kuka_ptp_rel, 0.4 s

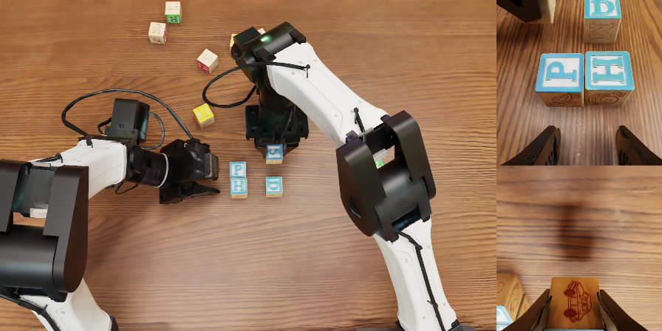R joints 30 136 115 -83 -8 29, 341 -29 43, -26 -1 -96, 1 -100 0, 29. L joints -6 109 49 -20 50 79, 293 83 23, 1 -79 -61, -100 -1 0, 32. Camera 33 25 893, 31 -1 -95, -2 -100 0

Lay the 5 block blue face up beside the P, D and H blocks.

R: PTP_REL {A1 0.41, A2 -1.48, A3 -4.24, A4 2.69, A5 -0.07, A6 0.38}
R: GRIP(17.3)
L: GRIP(32.4)
